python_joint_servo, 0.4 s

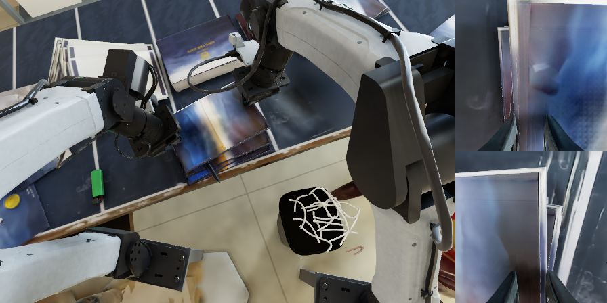R joints 31 130 108 -62 -15 -4, 377 51 64, -3 28 -96, 58 -77 -25, 22. L joints 2 81 44 -42 11 -38, 253 206 54, 18 -19 -96, 61 -75 26, 21. Camera 58 1 562, 34 15 -93, 17 -98 -9
right.servo_j([0.549, 2.266, 1.893, -1.075, -0.262, -0.066])
right.gripper.move(0.022)
left.servo_j([0.039, 1.407, 0.760, -0.741, 0.198, -0.668])
left.gripper.move(0.021)

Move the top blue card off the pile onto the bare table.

right.servo_j([0.471, 2.237, 1.914, -1.172, -0.419, -0.199])
right.gripper.move(0.021)
left.servo_j([-0.115, 1.455, 0.877, -0.629, 0.263, -0.830])
